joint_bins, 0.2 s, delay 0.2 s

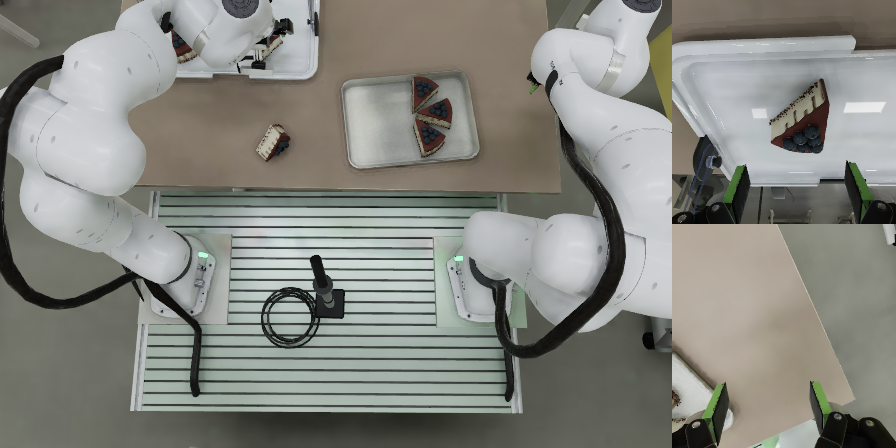R joints -10 -30 -6 -149 -2 120 16, 366 -509 142, 0 0 -100, -46 -89 0, 74. L joints -30 0 6 -132 26 154 132, 554 175 95, 42 3 -91, -5 100 0, 87. Camera -168 -22 1148, 21 1 -98, 2 -100 0

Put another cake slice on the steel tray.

128 128 128 128 128 128 128 215 129 136 130 129 132 135 125 254
